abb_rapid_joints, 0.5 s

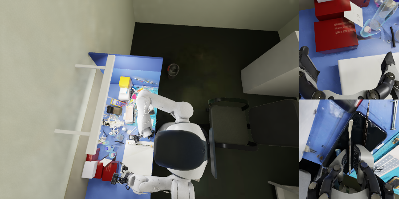R joints -158 76 127 -115 51 37 13, 276 -83 35, 8 6 -99, 56 -83 -1, 12. L joints 89 -84 -93 -126 79 -7 -64, 456 244 191, 80 -11 -59, -15 -99 -2, 121. Camera 212 -44 1329, 3 -30 -95, -100 -9 -1
T_ROB_R: MoveAbsJ [-158.4,76.5,126.8,-114.7,50.5,37.3,12.9], vmax, fine, tool0;
T_ROB_R: g_MoveTo 11.7;
T_ROB_L: MoveAbsJ [88.9,-84.3,-92.8,-126.3,78.9,-6.8,-64.4], vmax, fine, tool0;
T_ROB_L: g_MoveTo 120.6;

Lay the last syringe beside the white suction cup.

T_ROB_R: MoveAbsJ [-154.0,73.7,126.2,-118.9,50.7,37.7,13.5], vmax, fine, tool0;
T_ROB_R: g_MoveTo 12.1;
